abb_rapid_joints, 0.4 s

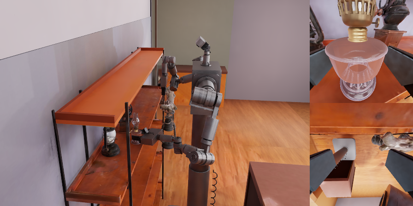R joints 154 -66 57 114 80 -140 -107, 315 -410 159, 1 -2 -100, 1 -100 2, 82. L joints 77 69 137 90 -115 26 -92, 422 199 54, 95 -30 -10, -30 -95 2, 82. Camera 81 1767 860, 13 -93 -34, -99 -14 0
T_ROB_R: MoveAbsJ [154.4,-66.5,56.6,113.9,80.4,-140.5,-107.1], vmax, fine, tool0;
T_ROB_R: g_MoveTo 82.0;
T_ROB_L: MoveAbsJ [77.0,69.2,137.3,90.0,-115.0,25.7,-92.4], vmax, fine, tool0;
T_ROB_L: g_MoveTo 82.0;

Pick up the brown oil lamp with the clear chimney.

T_ROB_L: MoveAbsJ [75.0,68.6,139.1,88.7,-113.3,26.1,-95.1], vmax, fine, tool0;
